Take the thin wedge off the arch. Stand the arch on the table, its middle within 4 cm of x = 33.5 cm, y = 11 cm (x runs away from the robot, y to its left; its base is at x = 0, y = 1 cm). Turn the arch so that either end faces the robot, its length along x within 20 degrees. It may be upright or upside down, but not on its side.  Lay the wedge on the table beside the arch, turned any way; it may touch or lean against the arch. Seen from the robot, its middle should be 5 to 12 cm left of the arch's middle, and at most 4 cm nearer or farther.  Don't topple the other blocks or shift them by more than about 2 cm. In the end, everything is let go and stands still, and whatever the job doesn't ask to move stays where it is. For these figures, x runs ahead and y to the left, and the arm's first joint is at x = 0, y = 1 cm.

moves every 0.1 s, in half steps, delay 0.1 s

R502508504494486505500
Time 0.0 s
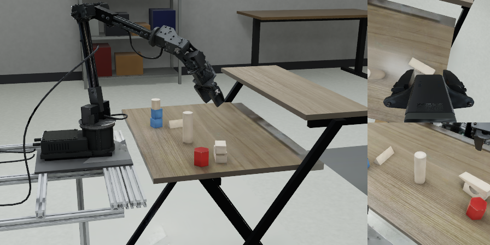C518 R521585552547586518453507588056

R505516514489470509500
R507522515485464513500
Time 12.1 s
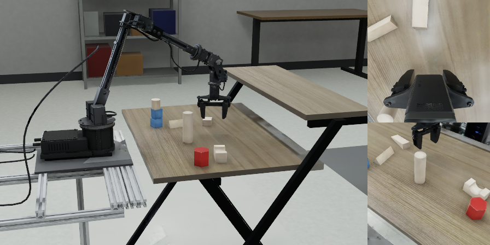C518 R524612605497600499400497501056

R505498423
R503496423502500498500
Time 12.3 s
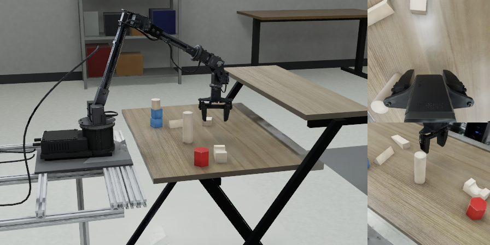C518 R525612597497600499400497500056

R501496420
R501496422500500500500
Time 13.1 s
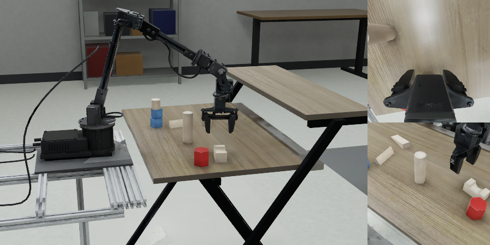C518 R526612570498600499400498497056

R497504460500498502500
R495504466
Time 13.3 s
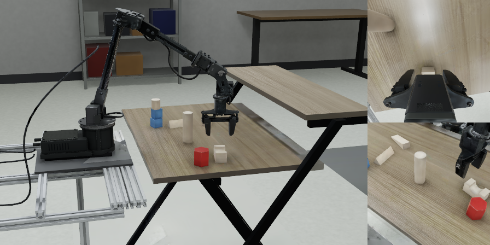C518 R526612566499600499400499497056

R496502476
R499506484
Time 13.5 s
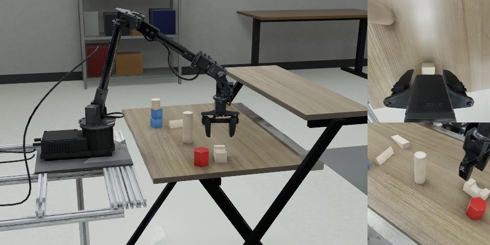C518 R526612563499600499400499497056

R499512488
R499516488
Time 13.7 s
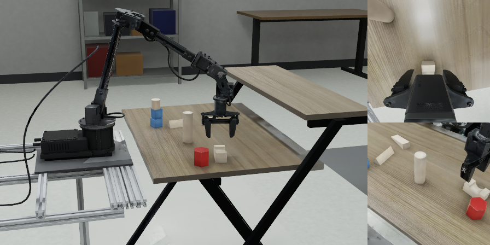C518 R526612562499600499400499497056

R495518488
R495518490
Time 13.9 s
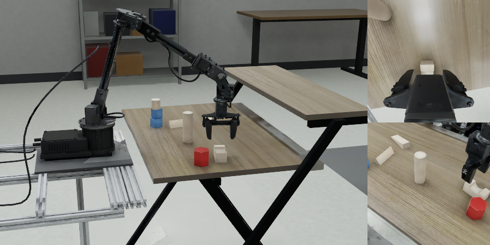C518 R526613562500600499400500497056

R495516490
R493512493
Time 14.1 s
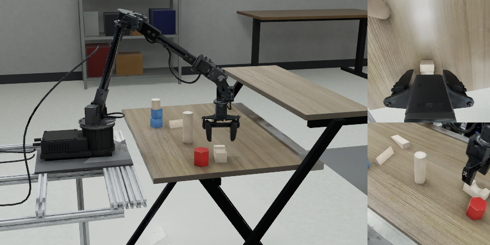C518 R526614561500600499400500497056

R494508495
R496504496
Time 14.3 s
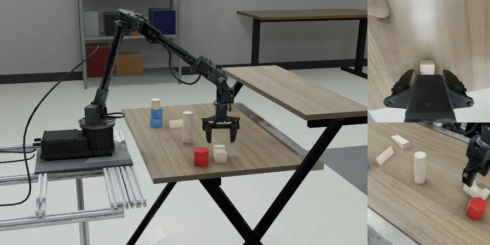C518 R526615561500600499400500497056

R496504496
R496504496
R496504496
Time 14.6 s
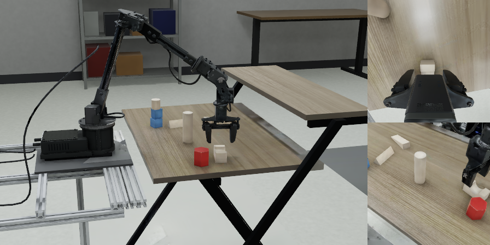C518 R526615561499600499400499497056

R498502496
R498502496
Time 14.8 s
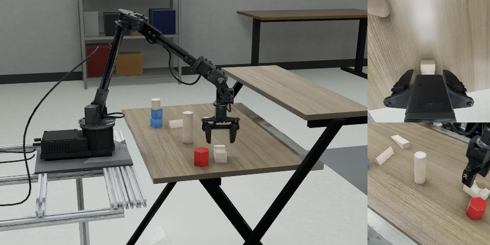C518 R526615560499600499400499497056

hold
hold
